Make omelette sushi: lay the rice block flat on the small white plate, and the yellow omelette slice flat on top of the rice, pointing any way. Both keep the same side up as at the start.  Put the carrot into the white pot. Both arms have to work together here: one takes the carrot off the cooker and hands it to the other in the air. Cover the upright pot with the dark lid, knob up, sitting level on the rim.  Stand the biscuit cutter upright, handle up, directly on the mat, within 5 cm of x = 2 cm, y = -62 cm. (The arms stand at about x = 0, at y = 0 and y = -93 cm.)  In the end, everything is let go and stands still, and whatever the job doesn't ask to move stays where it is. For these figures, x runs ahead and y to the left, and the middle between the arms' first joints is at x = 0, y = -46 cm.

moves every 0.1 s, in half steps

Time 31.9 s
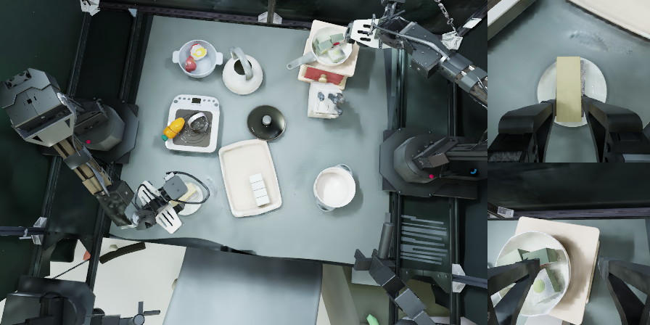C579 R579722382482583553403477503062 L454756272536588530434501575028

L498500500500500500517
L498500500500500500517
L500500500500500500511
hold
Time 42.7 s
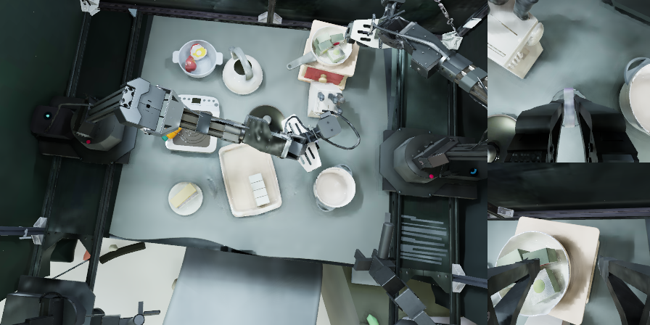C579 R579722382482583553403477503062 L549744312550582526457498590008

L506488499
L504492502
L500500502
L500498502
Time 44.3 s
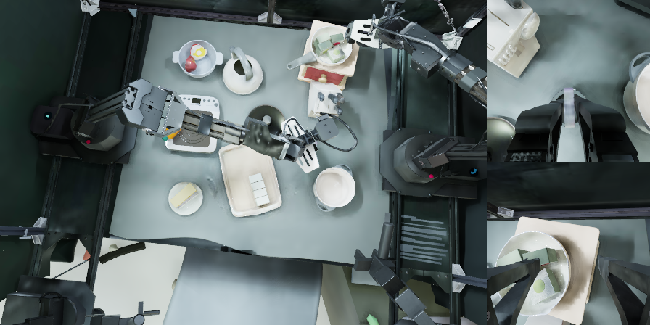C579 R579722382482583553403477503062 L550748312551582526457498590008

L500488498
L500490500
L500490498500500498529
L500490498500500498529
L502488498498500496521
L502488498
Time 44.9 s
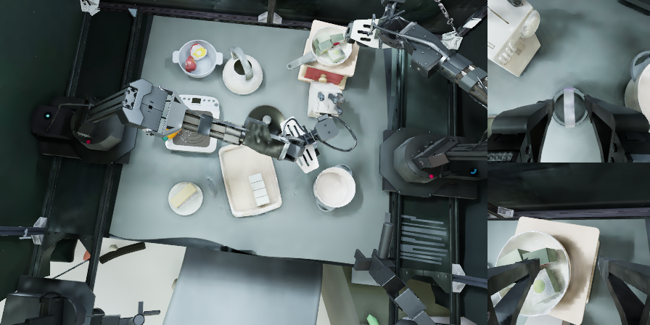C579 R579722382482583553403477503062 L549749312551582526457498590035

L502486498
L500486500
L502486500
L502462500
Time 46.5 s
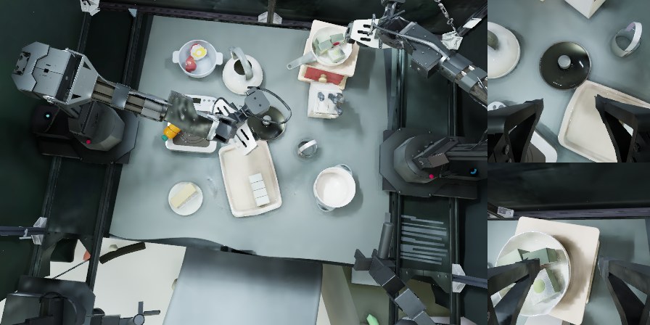C579 R579722382482583553403477503062 L500731319538588528441500581061

L360506511491484509500
L360508511491484509500
L360512509491484509500
L364516508493484509500
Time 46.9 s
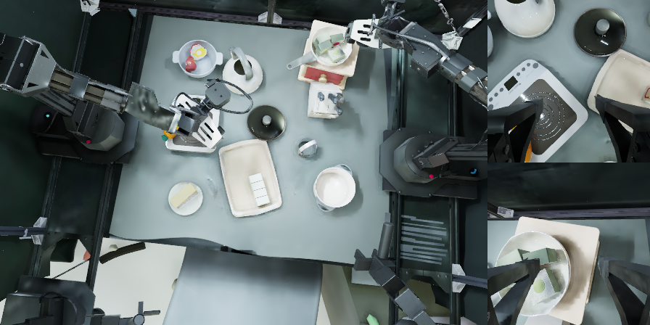C579 R579722382482583553403477503062 L475732322531591527433501574061

L366520508493484509500
L372528509493486509500
L376536511493486509500
L412542507497490506500
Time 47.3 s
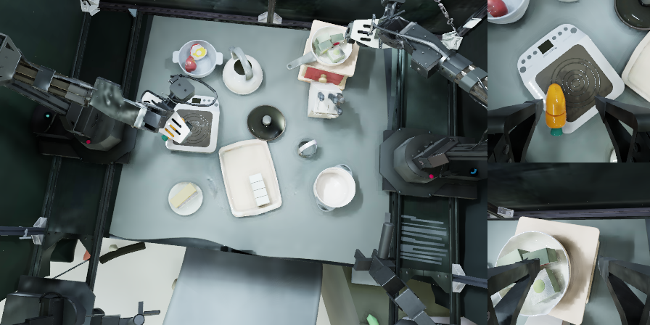C579 R579722382482583553403477503062 L454736324525593525426502567061

L442544502498496504500
L472532499
L486518497
L496508498
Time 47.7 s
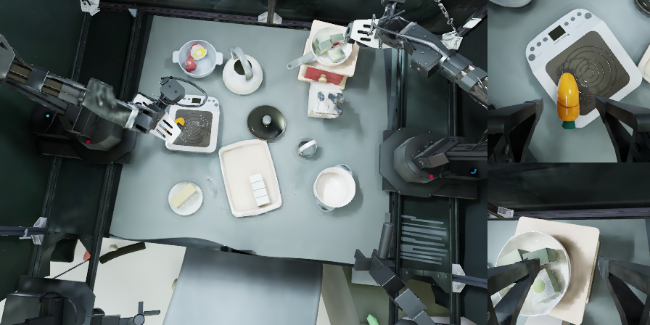C579 R579722382482583553403477503062 L449740324524594525425502566061

L498506498
L498506498
L498506498
L496506498
L498506498
L496506498
L496506498
L496506498
L498506498
L498506498
L498506498
L498506498
L498506498
L498506498
L496506498
hold
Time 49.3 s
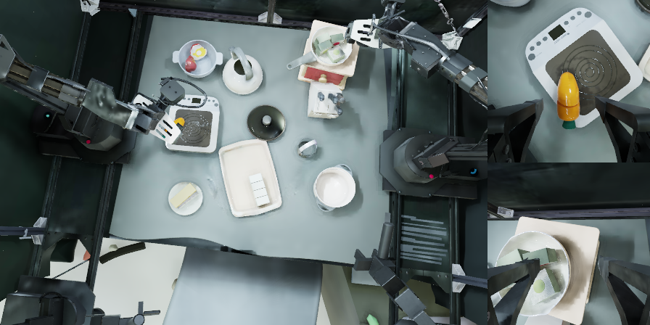C579 R579722382482583553403477503062 L449741324524594525425501566061

L498504498
hold
L489518493
L481534488500504502500
R500482498 L474546485500506502500
R498460498 L474550487500506502500
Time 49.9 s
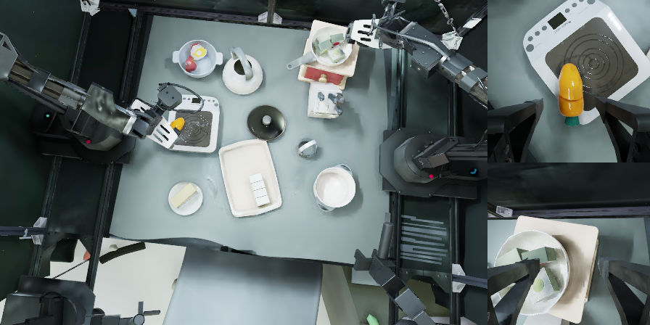C579 R579721382483583553403478503062 L446746322524594524426501567061

R477438474502496502500 L481542490
R457424452504494502500 L487536491
R439436434512470499500 L491530495
R436448430517450494500 L494526497
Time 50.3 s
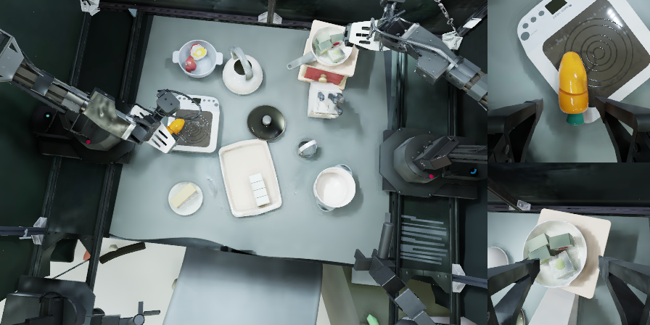C579 R573712375480582553403478497062 L444751321524594524427501568061

R447464439521440490500 L496518498
R456482442521438488500 L496510500
R458490444521440486500 L496504500500500502460
R456492444523440486500 L496502500500500502460
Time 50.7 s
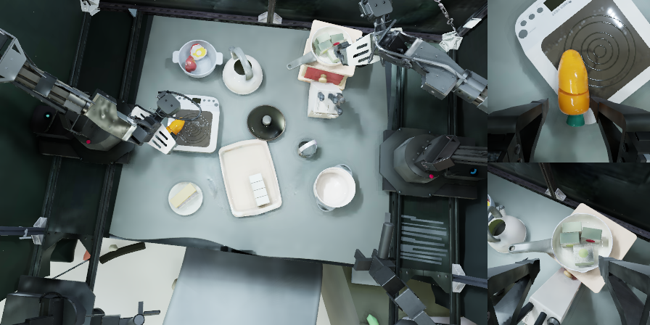C579 R564706364464576554411490455062 L444753321524594524427501569041

R456492442525440485500 L496502500502500502473
R456494442525440487500 L496502500500500500487
R456496444525440487500 L498502500500500500488
R456494444527442487500 L496504502500500502488
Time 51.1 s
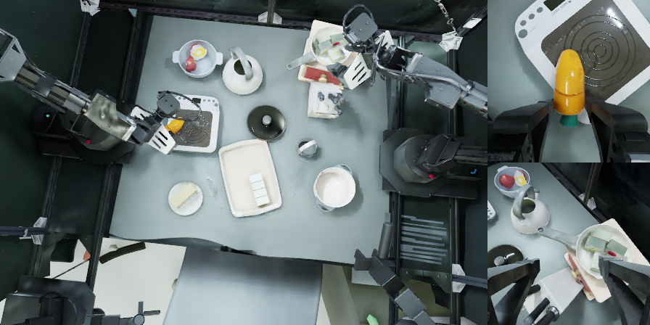C579 R556703355451571550434507425062 L444753321525594524427501569034

R456494442527442487500 L498484500
R456496440529442487500 L496466502
R458496442529442487500 L519434494
R458496440529444489500 L547412485
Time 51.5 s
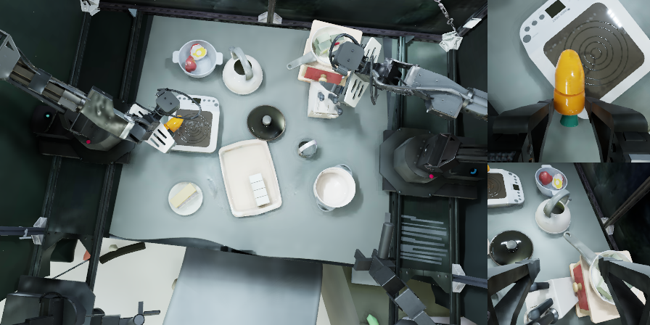C579 R549701346440566544466529410062 L445746320524594524428500570034

R456494440531444491500 L572408478493494489490
R455496438531444491500 L590410473486488477490
R455496436533444491500 L603416469476484464490
R455496438533446491500 L609422467469482457490
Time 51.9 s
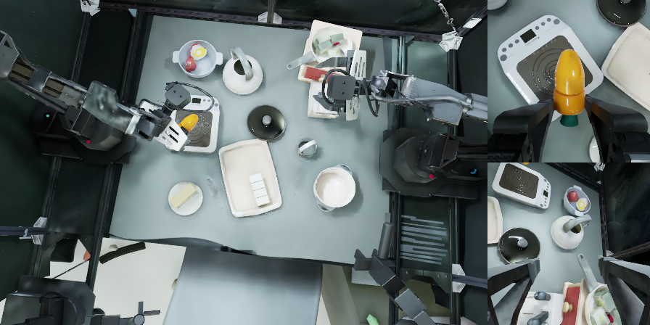C579 R542699336430562536500550413062 L460732315536592517425517564034

R455496438533446493500 L615426468467480451490
R453496438535446492500 L619424467467478449490
R453496437536448494500 L617424466467480449490
R451494435536450494500 L617422468469482449490
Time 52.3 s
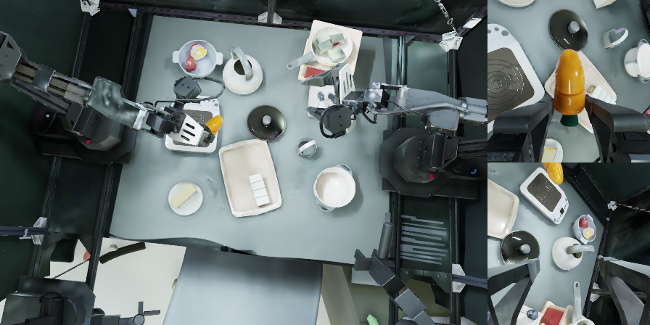C579 R535698326423558526530568433062 L479721309560580506427550547034

R449488437538450498500 L617420468469482449490
R447486437540448500500 L617420470469482449490
R447482435536452502500 L614420470473484451490
R447480433532456503500 L608422473477486454490
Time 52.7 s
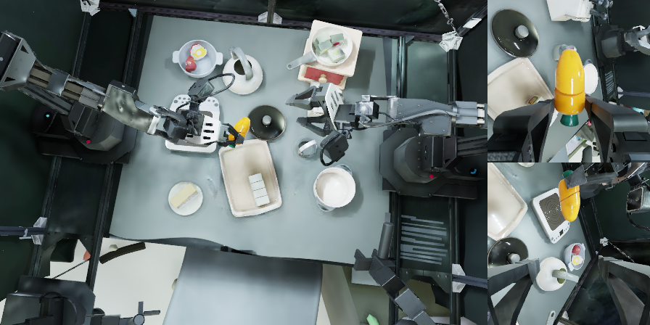C579 R527696316418555516547581465062 L499710304579561502440577524034

R453482438523466504500 L584436477487494467490
R460482448512476503500 L560448482496500480490
R474486466504488504500 L535464488499502490490
R484492482500494502500 L517472494499500492490
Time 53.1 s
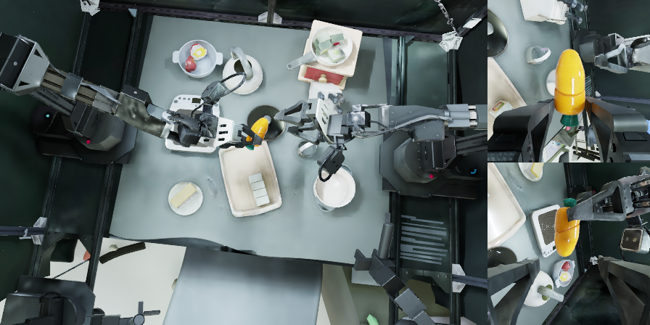C579 R521695309416553509551584479062 L508705302585553501448583520034

R491494491 L508480497
R493494493 L506480497
R493494495 L506482495
R493494495 L506482497
